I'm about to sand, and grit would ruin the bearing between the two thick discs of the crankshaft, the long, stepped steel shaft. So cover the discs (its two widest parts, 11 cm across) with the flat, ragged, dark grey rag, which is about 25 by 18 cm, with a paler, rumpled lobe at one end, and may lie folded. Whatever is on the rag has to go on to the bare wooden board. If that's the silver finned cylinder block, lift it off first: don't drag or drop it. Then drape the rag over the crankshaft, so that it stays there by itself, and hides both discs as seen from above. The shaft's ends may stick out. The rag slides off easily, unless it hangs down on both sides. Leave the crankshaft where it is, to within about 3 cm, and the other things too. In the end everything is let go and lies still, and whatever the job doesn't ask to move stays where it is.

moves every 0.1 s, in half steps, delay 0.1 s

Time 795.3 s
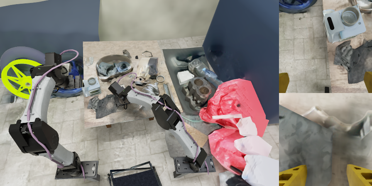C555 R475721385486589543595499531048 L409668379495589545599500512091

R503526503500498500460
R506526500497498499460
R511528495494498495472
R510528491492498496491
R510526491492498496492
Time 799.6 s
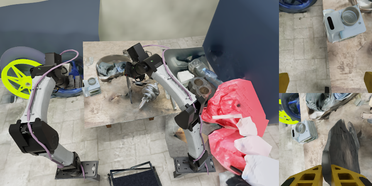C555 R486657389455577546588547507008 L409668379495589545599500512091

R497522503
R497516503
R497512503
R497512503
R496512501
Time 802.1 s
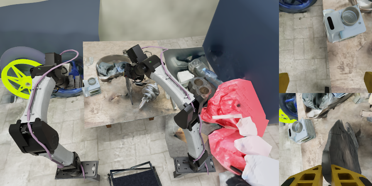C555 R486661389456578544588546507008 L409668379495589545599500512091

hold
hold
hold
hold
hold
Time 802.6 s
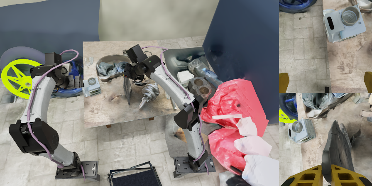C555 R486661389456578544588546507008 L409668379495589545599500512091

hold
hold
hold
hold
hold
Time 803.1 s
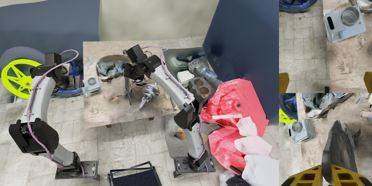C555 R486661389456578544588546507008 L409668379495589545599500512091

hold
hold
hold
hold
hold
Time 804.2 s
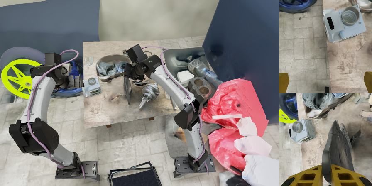C555 R486660389456578544588546507008 L409668379495589545599500512091

hold
hold
hold
hold
hold
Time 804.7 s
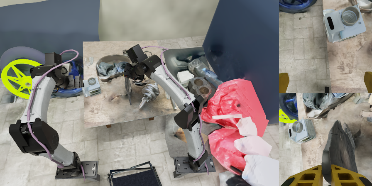C555 R486660389456578544588546507008 L409668379495589545599500512091

hold
hold
hold
hold
hold
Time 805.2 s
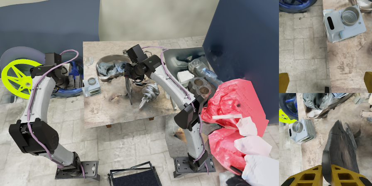C555 R486660389456578544588546507008 L409668379495589545599500512091

hold
hold
hold
hold
hold
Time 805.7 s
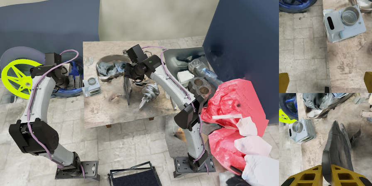C555 R486660389456578544588546507008 L409668379495589545599500512091

hold
hold
hold
hold
hold
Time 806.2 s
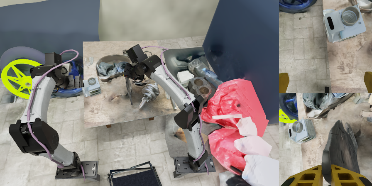C555 R486660389456578544588546507008 L409668379495589545599500512091

hold
hold
hold
hold
hold
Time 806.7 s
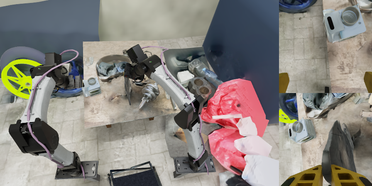C555 R486660389456578544588546507008 L409668379495589545599500512091

hold
hold
hold
R511500507500510500492
R524498516500518500492
R542496527500534500492
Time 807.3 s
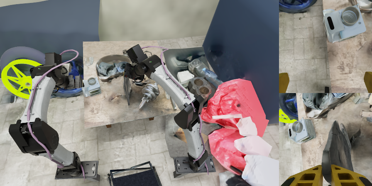C555 R486661389456578544589546506008 L409668379495589545599500512091

R560490538501546502492
R570486543503554501492
R575486546503558501492
R578488543502560499492
R581490538499560498492
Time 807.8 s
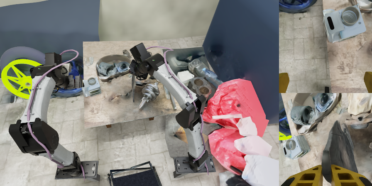C555 R496660396469578554587546484008 L409668379495589545599500512091

R590496520497552490492
R596508506495544485492
R594526494492536480492
R593534475488526476492
R591532468491518478492
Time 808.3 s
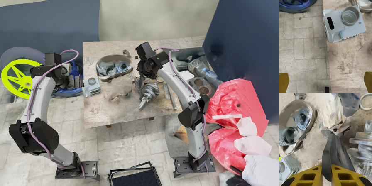C555 R510661398488581557583540461008 L409668379495589545599500512091

R589536462490514476492
R566524475495510483492
R555530483497506484492
R555542481497504482492
R565554474494504481492
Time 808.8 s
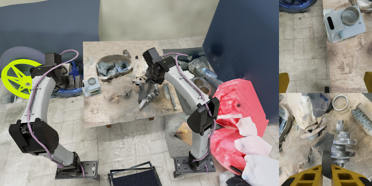C555 R523668390499586552584528454008 L409668379495589545599500512091

R566556475497504482492
R563556480500502485492
R552548486502502487492
R548552492503502491492
R546558494504502492492
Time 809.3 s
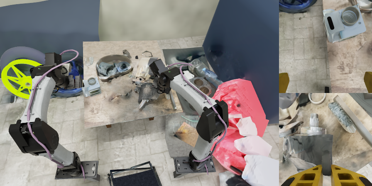C555 R534680383505588547586519453008 L409668379495589545599500512091

R541550496504504492492
R537554497505504494492
R529554499508504498492
R527548500506504498492
R522544504507504502492
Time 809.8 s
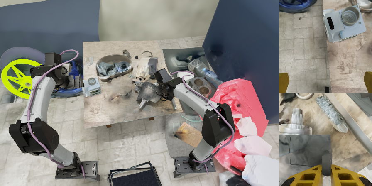C555 R540692379506588547587519454008 L409668379495589545599500512091

R516538510508504506492
R511538507509504508492
R506532506506502506492
R502526508506502506492
R500522508506502506492
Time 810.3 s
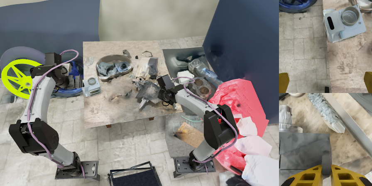C555 R542699379504586551585523453008 L409668379495589545599500512091

R502522508506502506492
R502522508504502507492
R502522506504502507492
R502522506504502505492
R501516504
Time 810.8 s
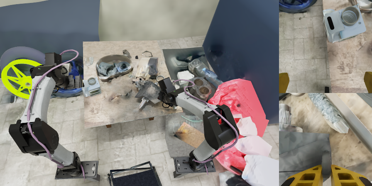C555 R542703380500584554584529455008 L409668379495589545599500512091

R503512503
R505508503
R504510501
R504510501
R504510499
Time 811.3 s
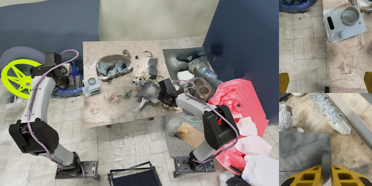C555 R542703380499583555584531455008 L409668379495589545599500512091

R504510499
R504510499
R504510499
R504510499
R503510497
R503508497
R501508497
R501506497
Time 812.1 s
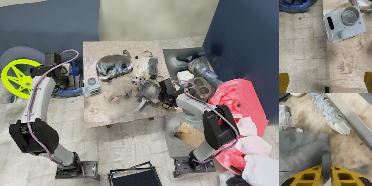C555 R542704380499583555584531455008 L409668379495589545599500512091

R502506499
R502504499
hold
hold
hold
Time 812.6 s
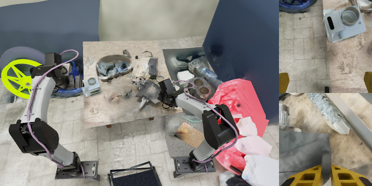C555 R542704380500584555584530454008 L409668379495589545599500512091

R504500505
R507502510500498500492
R506502513
R505498515501494502492
R500494519503490501492
R498492521503490501492
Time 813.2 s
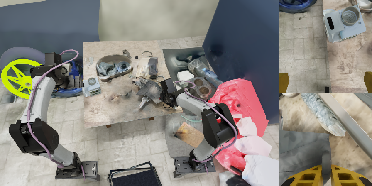C555 R545706381501585553583529453008 L409668379495589545599500512091

R494490521504492501492
R491486518505492503492
R488480516507494502492
R486478517508494504492
R486478517508494504492
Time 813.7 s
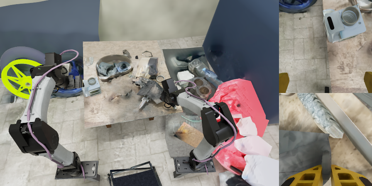C555 R546708381500586551584528454008 L409668379495589545599500512091

R486478517507494502492
R488480516507496502492
R491486511505496503492
R494494506
R496498501
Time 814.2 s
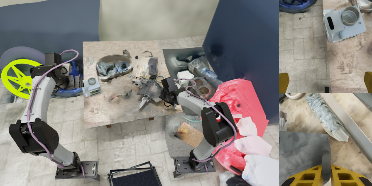C555 R544705383498584554585530456008 L409668379495589545599500512091

hold
hold
hold
hold
R500498500500500500517
R500498500500500500517
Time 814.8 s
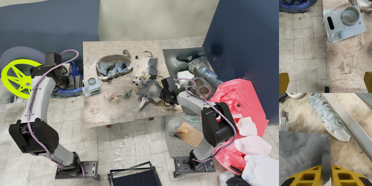C555 R544705384497584554585530457009 L409668379495589545599500512091

R500498500500500500514
hold
hold
hold
R512478492
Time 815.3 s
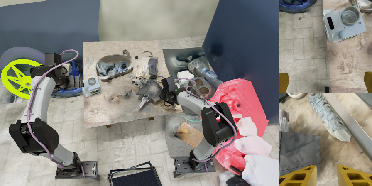C555 R544705384497584554585530457024 L409668379495589545599500512091

R522458485
R527424479498494492514
R523394474496486487514
R507382475493476477528
R499388471486468469521
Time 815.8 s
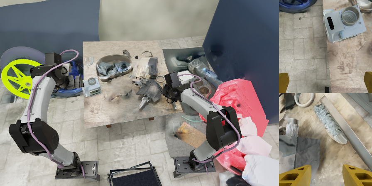C555 R546693384497583555587529460042 L409668379495589545599500512091

R499404463477464461533
R499416456474462456522
R503442455471464454525
R507464456469470455514
R514496458472480465508
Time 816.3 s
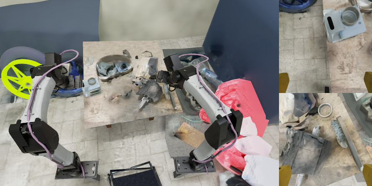C555 R542666384498584554597515480089 L409668379495589545599500512091

R517514466477490474500
R518526469481496481500
R514524479487498485500
R509518487493500490500
R508514491495500491500
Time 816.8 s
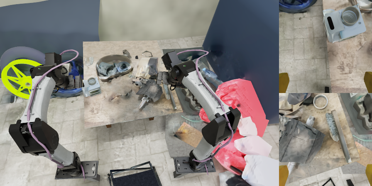C555 R543665381503588547599504486093 L409668379495589545599500512091

R506514492496500493500
R505512494496500495500
R503512495
R501510497
R501508497
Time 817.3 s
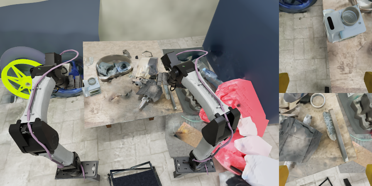C555 R544666380506588546599500486093 L409668379495589545599500512091

R500504500
hold
hold
hold
hold
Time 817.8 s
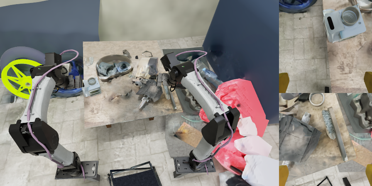C555 R544667379507589545599500486093 L409668379495589545599500512091

hold
hold
hold
hold
hold
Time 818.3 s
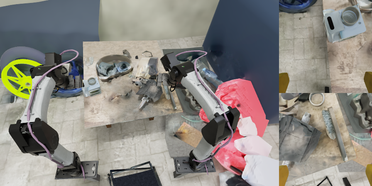C555 R544667379507589545599500486093 L409668379495589545599500512091

hold
hold
hold
hold
